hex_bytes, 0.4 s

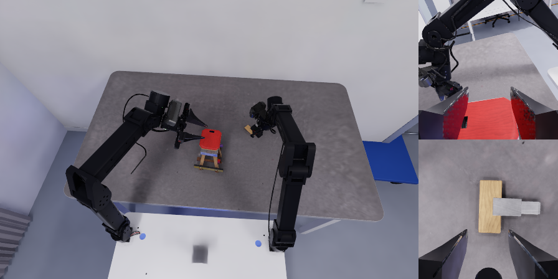R 233 921 589, -26 93 27, 75 2 66, 41. L -22 674 426, 94 31 -12, -19 19 -96, 44. Camera 973, 0 86 50, 100 0 0

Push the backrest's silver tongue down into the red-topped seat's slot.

7EB80889C8107E181883380080080080080080083E
